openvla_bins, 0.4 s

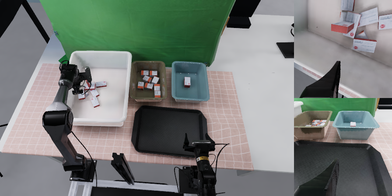R 253 195 920, 1 -66 75, 100 0 -1, 100. L -404 -77 1044, -20 24 95, 24 95 -19, 92. Camera 1029, 1 -51 -86

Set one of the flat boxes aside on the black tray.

128 128 128 128 128 128 255 128 128 129 127 128 128 237
